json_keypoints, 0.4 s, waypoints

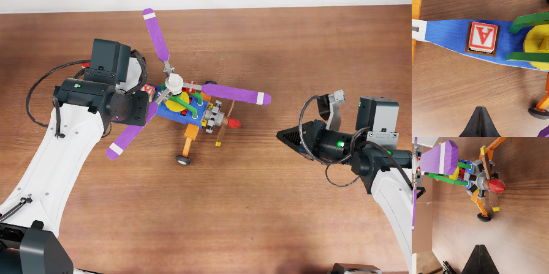R 301 -140 173, 42 76 -49, 0 -54 -84, 0. L 375 171 170, 39 -7 -92, -20 -98 0, 0. Camera 24 20 904, 36 0 -93, -3 -100 -1
{"right": {"points": [251.0, -231.8, 232.0, 301.4, -135.0, 181.2, 301.3, -145.8, 164.4]}, "left": {"points": [328.7, 179.9, 280.4, 372.9, 161.3, 170.0, 376.9, 180.9, 170.0]}}

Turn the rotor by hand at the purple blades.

{"right": {"points": [251.0, -231.8, 232.1, 301.4, -134.9, 181.4, 301.3, -145.7, 164.6]}, "left": {"points": [295.6, 157.1, 291.1, 341.2, 132.8, 182.3, 347.1, 151.9, 182.3]}}
